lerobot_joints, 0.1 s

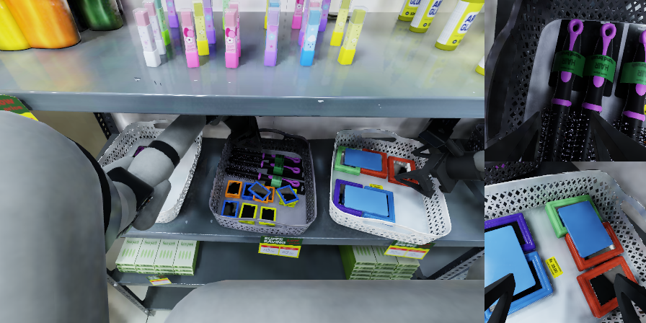R joints 37 58 53 -139 24 36 -54, 457 -338 129, 64 38 -67, 68 -69 26, 86. L joints -32 13 -25 -77 -21 20 -78, 610 15 65, 0 -61 -80, -100 1 0, 43. Torso joints 709. Base. Camera 64 62 547, 70 0 -72, 0 -100 0
{"right_j1.pos": 36.9, "right_j2.pos": 57.7, "right_j3.pos": 52.6, "right_j4.pos": -139.0, "right_j5.pos": 24.3, "right_j6.pos": 35.6, "right_j7.pos": -53.8, "right_grip.pos": 96, "left_j1.pos": -32.0, "left_j2.pos": 13.2, "left_j3.pos": -24.6, "left_j4.pos": -76.8, "left_j5.pos": -20.7, "left_j6.pos": 19.5, "left_j7.pos": -78.5, "left_grip.pos": 47, "t1.pos": 708.8, "forward.pos": 0.0, "left.pos": 0.0, "turn_left.pos": 0.0}

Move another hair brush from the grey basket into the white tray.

{"right_j1.pos": 36.9, "right_j2.pos": 57.7, "right_j3.pos": 52.6, "right_j4.pos": -139.0, "right_j5.pos": 24.3, "right_j6.pos": 35.6, "right_j7.pos": -53.8, "right_grip.pos": 97, "left_j1.pos": -34.1, "left_j2.pos": 8.1, "left_j3.pos": -25.1, "left_j4.pos": -69.6, "left_j5.pos": -23.1, "left_j6.pos": 12.8, "left_j7.pos": -80.8, "left_grip.pos": 49, "t1.pos": 708.8, "forward.pos": 0.0, "left.pos": 0.0, "turn_left.pos": 0.0}
